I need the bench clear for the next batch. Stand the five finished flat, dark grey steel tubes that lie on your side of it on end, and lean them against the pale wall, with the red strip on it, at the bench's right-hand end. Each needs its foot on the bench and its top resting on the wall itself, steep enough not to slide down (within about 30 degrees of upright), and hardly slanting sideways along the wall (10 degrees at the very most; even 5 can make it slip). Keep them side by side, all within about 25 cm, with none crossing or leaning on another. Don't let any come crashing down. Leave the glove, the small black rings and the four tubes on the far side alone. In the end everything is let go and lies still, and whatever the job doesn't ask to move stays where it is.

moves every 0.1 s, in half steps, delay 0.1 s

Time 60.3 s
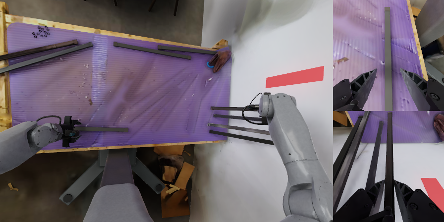C607 R670661248561579495507500600020e615569187 L453734223542591497493500400055e405603202

hold
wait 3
R506506500500500500507 L498510502500500500491
R512512499 L498520502500500500491
R512512499 L502520498500500500494
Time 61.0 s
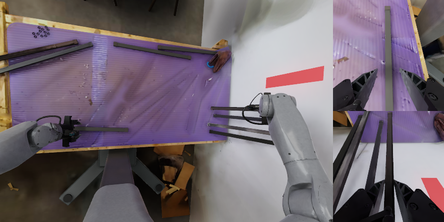C607 R671662248561579495508500600020e615569188 L452735224542591497493500400047e407604202

R510514499 L504518496
R510514499 L502520498
R508514497 L502520500
R504510498 L502514498
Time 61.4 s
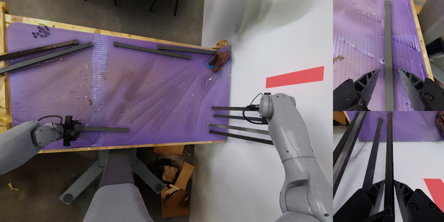C607 R673664248561579495508500600020e614571189 L452739224542591497493501400046e410607202

R504508500 L504510498
R506508500 L502512498
R504508500500500500520 L504508498498500500460
R500506498500498500520 L502504498498500500460
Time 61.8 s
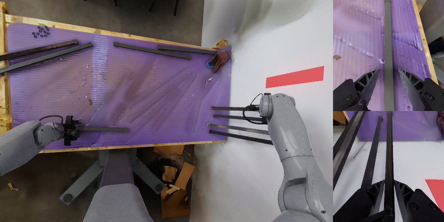C607 R675665248561579495508500600026e614571190 L452741224542591497492500400033e412609202

R498504498500498502513 L502500500500498500467
L502500502500498500481
R504498496 L502500500500500500481
R504498496 L500500500500500500481
